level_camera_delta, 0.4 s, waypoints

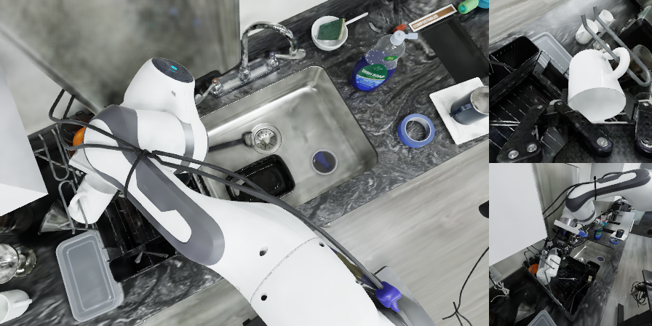R -315 675 98, -59 67 -45, -80 -43 42, 71. Camera 975, 0 97 23, 100 0 0

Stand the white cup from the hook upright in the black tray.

R506492493504500493461
